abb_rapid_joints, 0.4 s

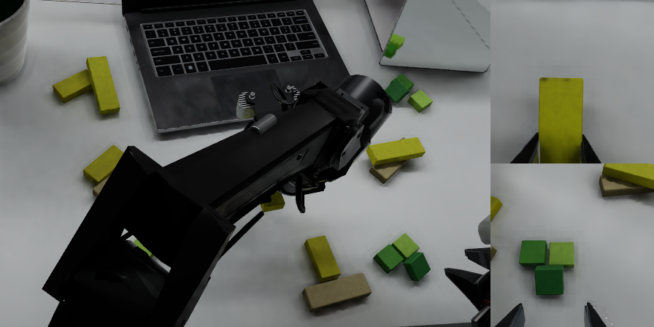R joints 6 60 25 -11 -22 -22, 276 -213 71, 58 43 -69, 59 -81 -2, 41. L joints -43 123 102 -52 -22 -54, 393 22 60, 40 8 -91, 24 -97 2, 27. Camera -8 200 708, 54 -19 -82, -7 -98 19
T_ROB_R: MoveAbsJ [6.0,60.2,25.0,-10.5,-22.3,-21.7], vmax, fine, tool0;
T_ROB_R: g_MoveTo 41.4;
T_ROB_L: MoveAbsJ [-42.8,123.1,101.8,-51.8,-21.6,-53.7], vmax, fine, tool0;
T_ROB_L: g_MoveTo 27.0;

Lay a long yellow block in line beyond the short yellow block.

T_ROB_R: MoveAbsJ [4.2,60.8,24.4,-9.1,-25.5,-24.8], vmax, fine, tool0;
T_ROB_R: g_MoveTo 41.1;
T_ROB_L: MoveAbsJ [-49.8,135.1,118.0,-59.8,-24.8,-61.2], vmax, fine, tool0;
T_ROB_L: g_MoveTo 15.6;
